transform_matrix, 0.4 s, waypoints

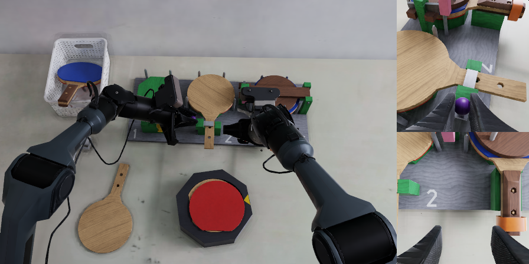R 427 -168 127, 39 1 -92, 0 -100 -1, 45. L 485 -9 84, 18 -79 -59, -97 -23 0, 16. Camera -2 -50 946, 46 2 -89, 4 -100 0
right matrix: 0.919 -0.001 0.394 0.427 -0.004 -1.000 0.006 -0.168 0.394 -0.007 -0.919 0.127; gripper: 0.045
left matrix: 0.136 -0.974 0.180 0.485 -0.576 -0.226 -0.786 -0.009 0.806 0.004 -0.592 0.084; gripper: 0.016

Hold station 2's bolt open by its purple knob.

right gripper: 0.046
left matrix: 0.131 -0.975 0.182 0.486 -0.576 -0.224 -0.786 -0.009 0.807 -0.002 -0.591 0.084; gripper: 0.050
